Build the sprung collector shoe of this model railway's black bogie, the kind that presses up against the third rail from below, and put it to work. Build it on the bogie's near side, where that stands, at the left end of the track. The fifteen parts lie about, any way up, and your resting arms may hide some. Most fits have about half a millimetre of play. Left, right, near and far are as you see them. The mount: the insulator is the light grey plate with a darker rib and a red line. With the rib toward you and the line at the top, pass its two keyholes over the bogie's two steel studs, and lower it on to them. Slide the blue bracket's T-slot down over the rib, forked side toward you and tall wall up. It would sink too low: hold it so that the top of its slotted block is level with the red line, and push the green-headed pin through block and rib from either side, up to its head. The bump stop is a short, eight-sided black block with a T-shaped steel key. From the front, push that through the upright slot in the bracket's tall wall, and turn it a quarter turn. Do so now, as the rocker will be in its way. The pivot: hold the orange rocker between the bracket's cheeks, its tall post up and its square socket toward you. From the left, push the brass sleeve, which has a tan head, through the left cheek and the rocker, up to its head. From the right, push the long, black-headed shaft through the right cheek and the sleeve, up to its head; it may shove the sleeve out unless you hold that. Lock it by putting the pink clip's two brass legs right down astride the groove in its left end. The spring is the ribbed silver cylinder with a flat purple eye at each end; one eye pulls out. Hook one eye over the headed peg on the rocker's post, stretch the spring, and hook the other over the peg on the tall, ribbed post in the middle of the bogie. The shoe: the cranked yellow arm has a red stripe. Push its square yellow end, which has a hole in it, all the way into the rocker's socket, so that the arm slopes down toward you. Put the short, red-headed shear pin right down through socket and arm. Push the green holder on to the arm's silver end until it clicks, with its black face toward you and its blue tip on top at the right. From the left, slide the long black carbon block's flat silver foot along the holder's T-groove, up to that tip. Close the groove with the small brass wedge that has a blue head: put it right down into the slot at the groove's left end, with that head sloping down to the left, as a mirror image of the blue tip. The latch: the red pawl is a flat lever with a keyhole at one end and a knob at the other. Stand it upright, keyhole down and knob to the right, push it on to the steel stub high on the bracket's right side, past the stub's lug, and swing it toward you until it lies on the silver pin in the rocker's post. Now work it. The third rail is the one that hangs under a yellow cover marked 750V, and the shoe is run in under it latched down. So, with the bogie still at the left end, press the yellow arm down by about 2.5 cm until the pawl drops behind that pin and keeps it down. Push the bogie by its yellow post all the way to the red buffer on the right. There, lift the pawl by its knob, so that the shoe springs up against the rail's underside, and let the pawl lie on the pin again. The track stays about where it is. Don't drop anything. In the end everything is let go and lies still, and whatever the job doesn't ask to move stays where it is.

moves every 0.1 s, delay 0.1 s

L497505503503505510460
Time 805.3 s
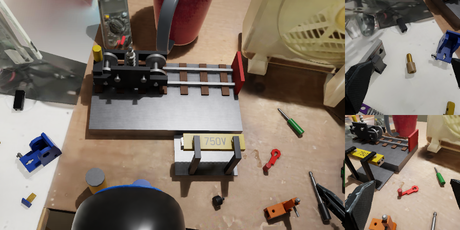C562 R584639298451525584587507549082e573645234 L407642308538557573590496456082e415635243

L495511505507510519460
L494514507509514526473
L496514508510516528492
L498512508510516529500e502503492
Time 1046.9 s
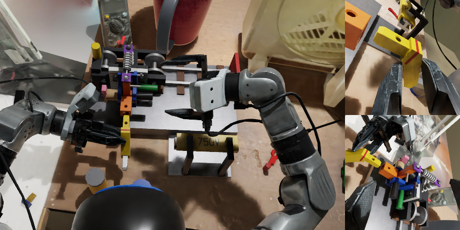C562 R505631334409538517487435575081e566632287 L489656318597520485499441419018e429644284

L499502503
L499502501
L500503500
L500502500
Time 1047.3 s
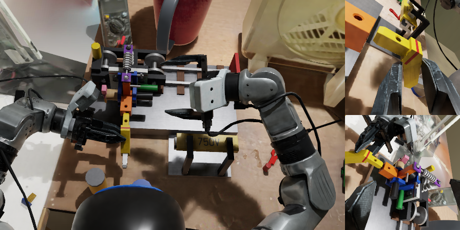C562 R505631334409538517487435575081e566632287 L489656319597520485500441419018e429644285

L500502500
L500502500
L500502500
L500502500
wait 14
L499501500499500501490
L498502500
L498502500
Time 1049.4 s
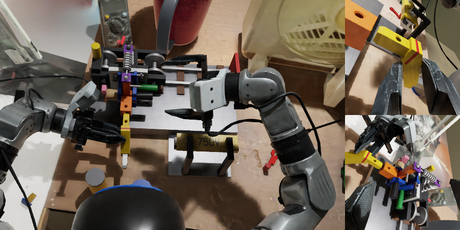C562 R505631334409538517487435575081e566632287 L489657319597521485500441419018e429644285

hold
hold
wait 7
L500500502
L500500504
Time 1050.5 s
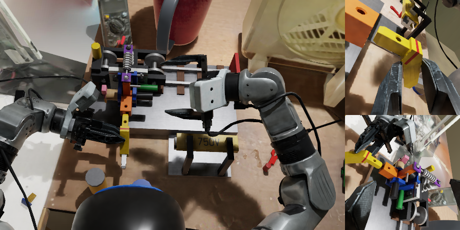C562 R505631334409538517487435575081e566632287 L488657319596521484500440420018e429644285

L501500505
L501499505
L501498505
L501498506
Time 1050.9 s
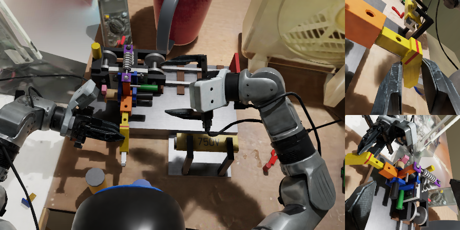C562 R505631334409538517487435575081e566632287 L488658321597521485501440420018e430644286

L501499504
L501500502
hold
hold
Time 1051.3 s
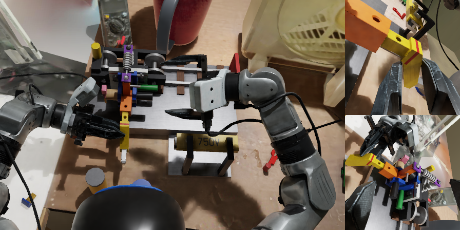C562 R505631334409538517487435575081e566632287 L488658322597521485500440420018e431643287

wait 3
L501499502500501500490
L501499504
L500499505
L500500505
L500500503
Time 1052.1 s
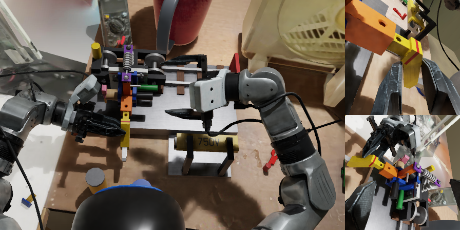C562 R505631334409538517487435575081e566632287 L488657324596521484500440420018e432643288

hold
hold
hold
L501499502
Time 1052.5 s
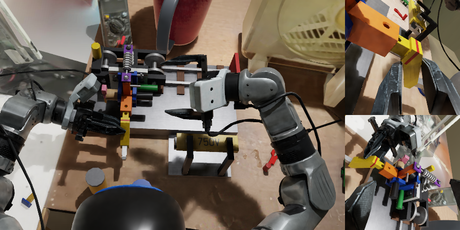C562 R505631334409538517487435575081e566632287 L488658324596521484500440420018e433643289

L501499504
L500500506
L500500506
L500500504
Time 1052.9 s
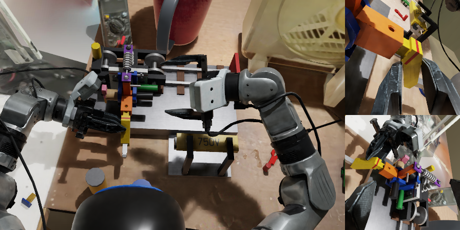C562 R505631334409538517487435575081e566632287 L488657326596521484500440420018e434642289

hold
hold
hold
L501500502
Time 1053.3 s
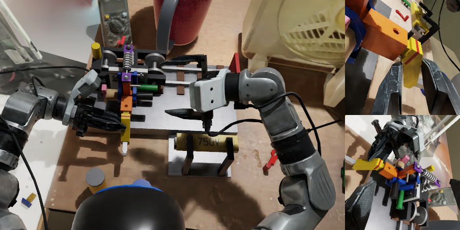C562 R505631334409538517487435575081e566632287 L488657326596521484500440420018e435642290

L501500503500500499490
L500500505
L500500506
L500500504
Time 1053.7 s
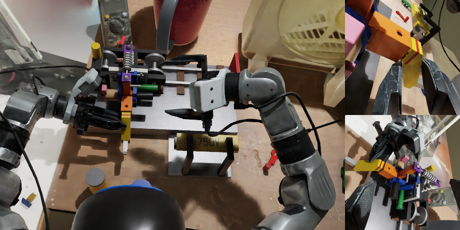C562 R505631334409538517487435575081e566632287 L488658327596520483499440420018e436642291

L500500503
L500499503
L500499503
L500499503
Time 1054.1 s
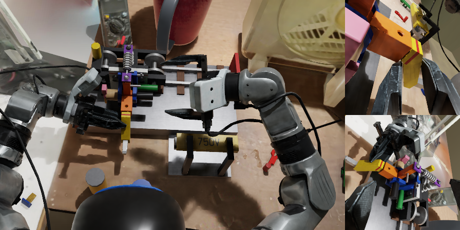C562 R505631334409538517487435575081e566632287 L488658327596520482498439421017e436642291

L501499502
L501499502
L501499502
L500499502
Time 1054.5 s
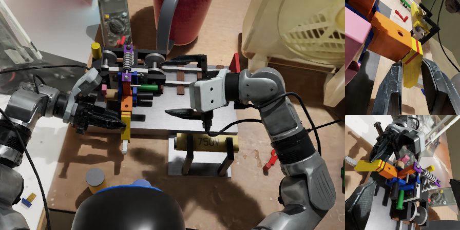C562 R505631334409538517487435575081e566632287 L488658327596520482498439421017e437642291

L500499502
L500499502
L500499502
L500499502
L501499502500500500490
L501499501
L500499501500500500514
L500499500500500500511
L500499500500500500508
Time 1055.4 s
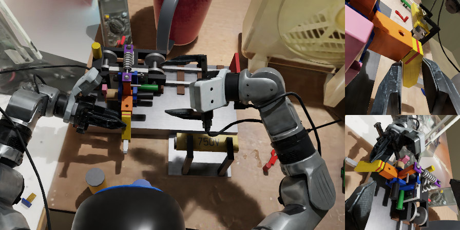C562 R505631334409538517487435575081e566632287 L488658328596520483499439421023e437642292

hold
hold
hold
hold
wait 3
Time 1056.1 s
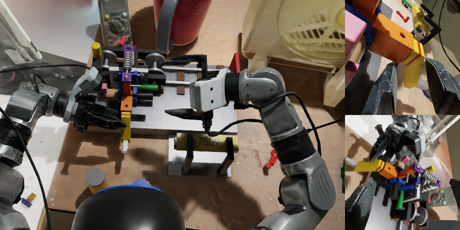C562 R505631334409538517487435575081e566632287 L488658328596521483499439421027e437642292

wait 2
L493499501501499500500
L486497503501497501500
L475496506502492501511
L467496507502489500511
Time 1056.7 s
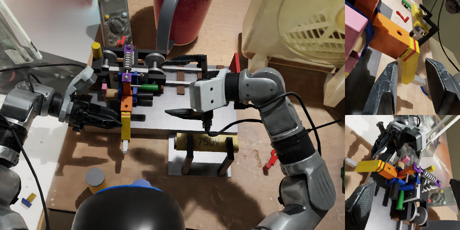C562 R505631334409538517487435575081e566632287 L485657328597521485501440420029e435641290

L463502506500482494506
L463507504499476488500
L462508503500472487500
L462503503503470488500
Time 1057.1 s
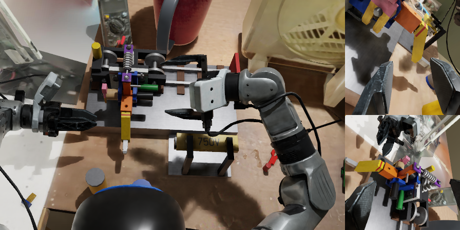C562 R505631334409538517487435575081e566632287 L471660329599515509516437424037e427644281

L461501503506469493500
L460501501507468497500
L460499499509468502500
L459499496509468505500
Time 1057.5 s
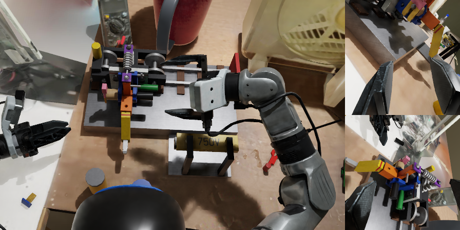C562 R505631334409538517487435575081e566632287 L457665328589509545540436434037e419647263

L458497491509470509500
L456495487508471511500
L454494479506474514500
L453494473504476515500
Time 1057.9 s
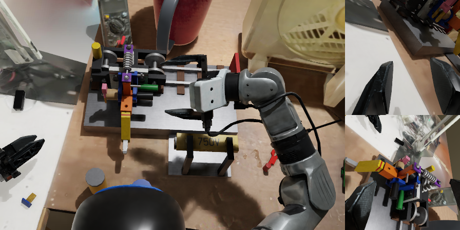C562 R505631334409538517487435575081e566632287 L441669322566515574567444451037e416643245

L452495466499478517500
L451495461496479518500
L451498456491480519500
L451499453489481519500
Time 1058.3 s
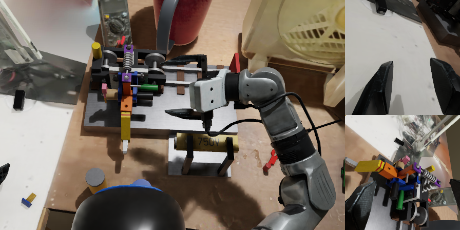C562 R505631334409538517487435575081e566632287 L424670307539530587586456476037e419633228

L452501450487479519500
L451502447487476519500
L454501447489474518500
L455501446491473518500
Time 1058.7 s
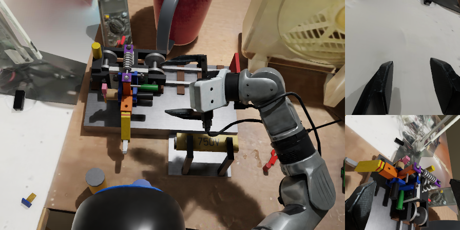C562 R505631334409538517487435575081e566632287 L408670290507545589596472507037e428626214

L460500447492472517500
L464498447493472517500
L472498452494475515500e531499482
L477499456494478513500e528502485
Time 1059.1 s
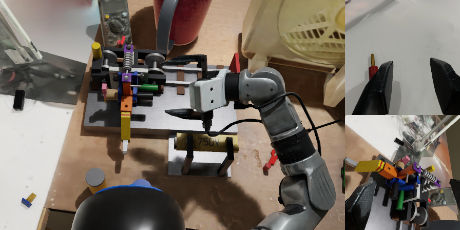C562 R505631334409538517487435575081e566632287 L395669273469547583591489540037e438625206

L487502470494487508500
L494503482494494504500
L497503489494498502500
L497503489495498502500
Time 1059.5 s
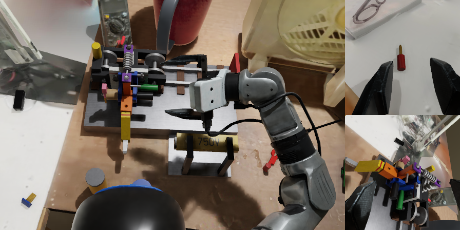C562 R505631334409538517487435575081e566632287 L392668267455545577585496552037e444627203

L496503489495498502500
L496503489495498501500
L496503488495498501500
L496502488495498501500
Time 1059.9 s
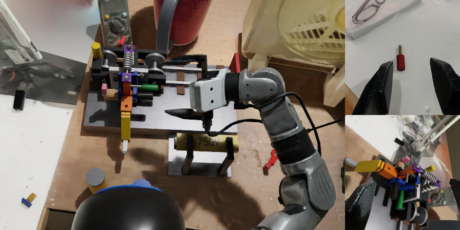C562 R505631334409538517487435575081e566632287 L392668267455545577586496552037e444627203

L496503488494497502500
L496503488494497502500
L496502488494498502500
L497503488495498501500
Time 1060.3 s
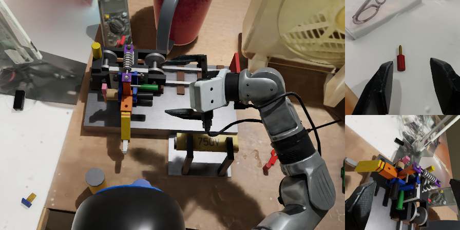C562 R505631334409538517487435575081e566632287 L392668267455545577585496552037e444627203

L496503488495498501500
L496502488495498501500
L496503488495498502500
L493508488493496502500
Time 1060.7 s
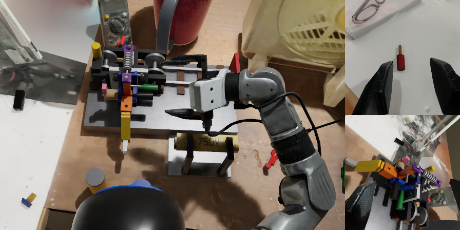C562 R505631334409538517487435575081e566632287 L392669267455545577586496552037e444627203

L490514488492494502500
L488519487491493502500
L488520486491493502500
L488518490492495502500
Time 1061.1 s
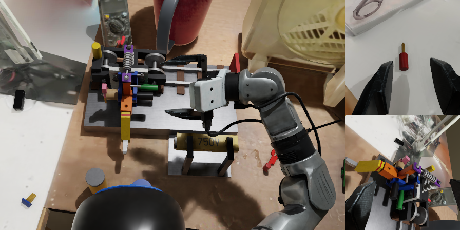C562 R505631334409538517487435575081e566632287 L390672268452546575584497555037e442629203

L488515494493496502500
L488512495494497502500
L489510493494497502500
L491509491494498501500
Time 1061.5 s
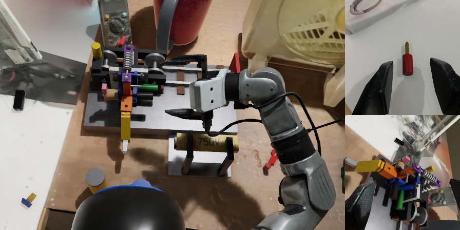C562 R505631334409538517487435575081e566632287 L388676270451547573583499556037e439633205

L492508490494498501500
L493506489494498501500
L495505489494498502500
L496504488494498502462
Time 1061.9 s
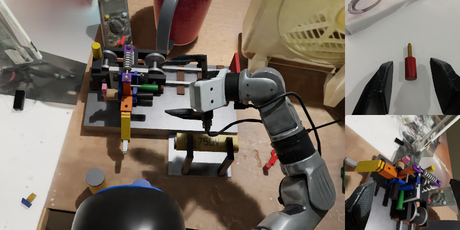C562 R505631334409538517487435575081e566632287 L386677271451548573583499556037e437634206

L496503488495498502462
L496503489495498502477
L496503489495498501489
L496503488495498501489
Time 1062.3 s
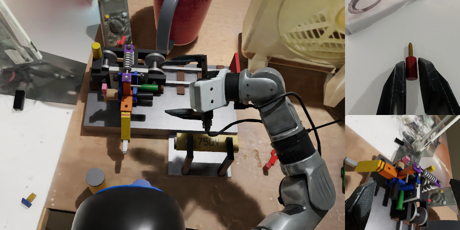C562 R505631334409538517487435575081e566632287 L386677271450548572582499557011e437634206

L497503488495498501489
L496503488495498502490
L496503488495498502490
L497503488495498502490
L497503488495498501490
L497503488495498501490
L497503488495498501490
L497503488495498502490
L497503488495499502490
L497503488495499501490
L496503488495498501490
L496503487495498502490
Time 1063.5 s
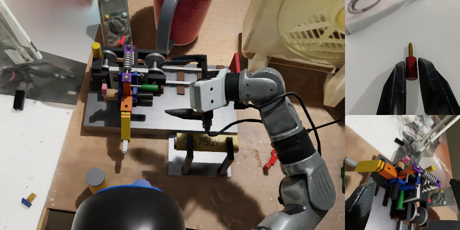C562 R505631334409538517487435575081e566632287 L386677271451548573582499557011e437634206

L496503487495498502490
L496503488495498502490
L496503488495498502490
L496503488495498501490
L496495488495498502490
L496487489495499502490
L500481512498510505490
L504480535502521508490
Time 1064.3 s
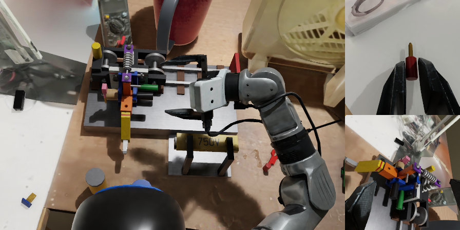C562 R505631334409538517487435575081e566632287 L386675272452548573583500555011e437632207

L509482545504527511490
L510484542504527513490
L515487539503528514490
L519492538501528513490
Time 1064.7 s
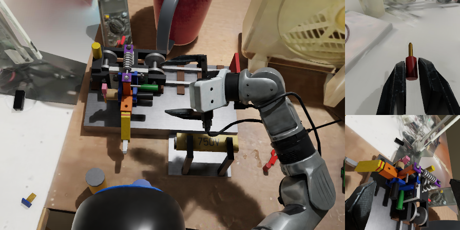C562 R505631334409538517487435575081e566632287 L392667291476536590597505524012e429634213

L523496534500528513490
L526498532500528514490
L528502528500528515490e486509524
L529505526500528515490e487510527
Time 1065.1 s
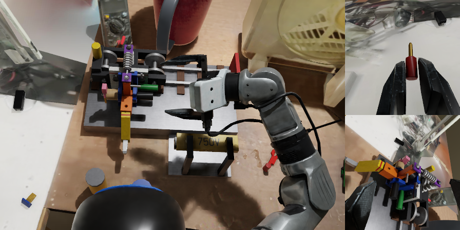C562 R505631334409538517487435575081e566632287 L403662307507529596597519487012e422637223

L530508522500527516490
L531510520499527517490
L531510517500527518490
L531509516501526518490
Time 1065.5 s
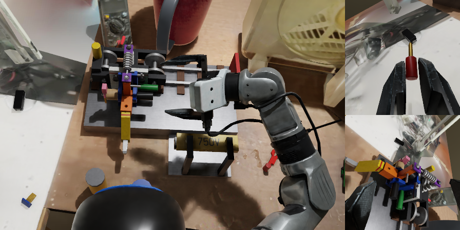C562 R505631334409538517487435575081e566632287 L416661318536527589581538456012e417641234

L530508513503525519490
L530506512504525519490
L529504510505525520490
L529503509506524520490
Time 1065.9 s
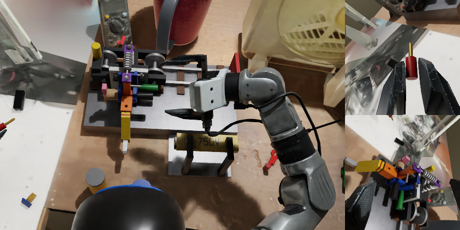C562 R505631334409538517487435575081e566632287 L429658326558529576553558438012e415642246

L529502507507523521490
L529499507508523520490
L529497507510522520490
L528495507511522520490
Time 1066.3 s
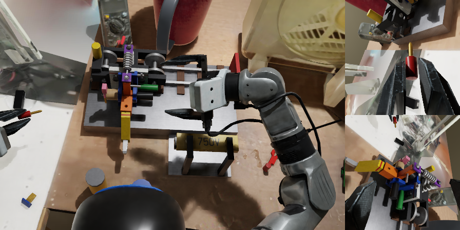C562 R505631334409538517487435575081e566632287 L441652330572534561517576438012e416644258

L528495505512521521490
L529493505512520521490
L530493504513520521490
L530491505514519521490
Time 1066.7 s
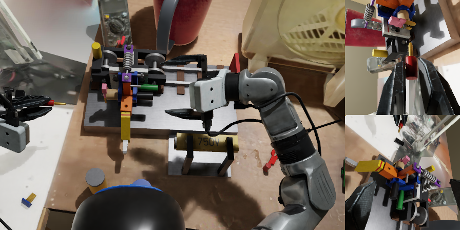C562 R505631334409538517487435575081e566632287 L454646333578541547482587454012e420643271

L530492504514519521490
L530492504514518522490
L531493503514517522490
L531494502514517523490e515476522
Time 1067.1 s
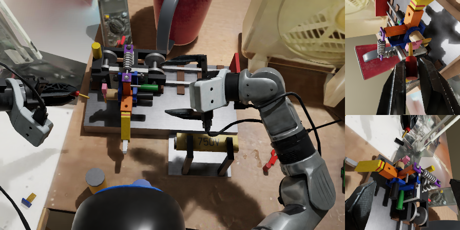C562 R505631334409538517487435575081e566632287 L466638335577551538452586482012e426638282

L530496501513516524490e516473519
L530499500512516525490
L529504500511514526490
L527505500511513527490
